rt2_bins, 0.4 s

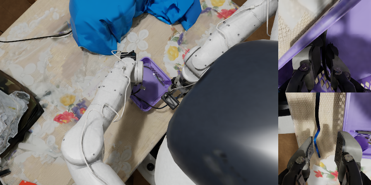R 171 -155 79, -4 35 -94, 99 -10 -8, 33. L 356 -71 16, 2 -3 -100, -77 -64 1, 4. Camera 204 54 962, 10 -12 -99, -76 -65 0

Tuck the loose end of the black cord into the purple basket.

0 123 137 117 127 121 137 186 128 128 128 128 128 128 255
